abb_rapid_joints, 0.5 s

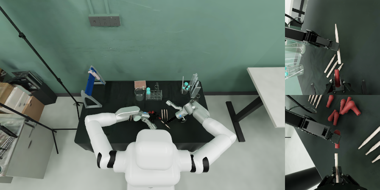R joints 63 54 -87 -84 76 55 42, 357 -128 61, -22 66 -72, 56 -52 -64, 5. L joints -72 31 107 -90 7 -4 -15, 411 -70 65, 21 -75 -62, -50 46 -73, 12. Camera -120 35 1283, 53 3 -85, 4 -100 -1
T_ROB_R: MoveAbsJ [63.4,54.5,-86.9,-84.4,75.8,54.8,41.6], vmax, fine, tool0;
T_ROB_R: g_MoveTo 5.1;
T_ROB_L: MoveAbsJ [-71.8,30.6,107.5,-90.0,7.3,-4.4,-14.5], vmax, fine, tool0;
T_ROB_L: g_MoveTo 12.0;

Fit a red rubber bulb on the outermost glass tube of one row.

T_ROB_R: MoveAbsJ [65.2,54.5,-89.4,-84.5,77.3,53.8,41.1], vmax, fine, tool0;
T_ROB_R: g_MoveTo 0.0;
T_ROB_L: MoveAbsJ [-71.3,31.0,107.7,-89.9,7.7,-4.7,-13.7], vmax, fine, tool0;
T_ROB_L: g_MoveTo 0.0;
